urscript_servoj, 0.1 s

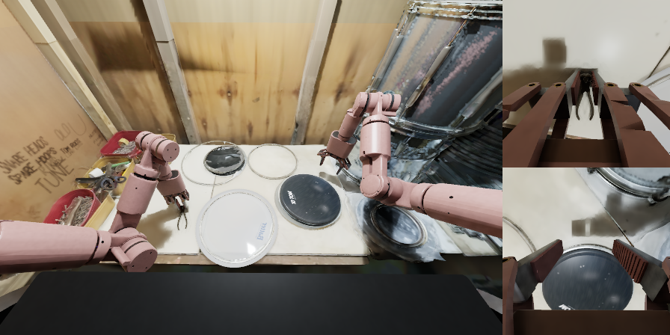R joints -40 95 123 -72 -24 108 26, 590 -351 82, 11 -9 -99, -67 -74 -1, 71. L joints -116 -115 101 -102 11 128 -43, 428 286 22, -1 0 -100, 27 -96 0, 17. Torso joints 74. Base. Camera 59 1 643, 69 0 -73, 1 -100 0
servoj([-0.7026, 1.6568, 2.1490, -1.2589, -0.4177, 1.8798, 0.4577]) # right
rq_move(31) # right
servoj([-2.0282, -2.0004, 1.7642, -1.7819, 0.1886, 2.2375, -0.7528]) # left
rq_move(201) # left
set_torso([0.074])
set_base([0.000, 0.000, 0.0000])

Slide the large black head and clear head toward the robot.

rq_move(30) # right
servoj([-2.0731, -1.9908, 1.7759, -1.8263, 0.1575, 2.3086, -0.6838]) # left
rq_move(255) # left
set_base([0.000, 0.000, -0.0001])
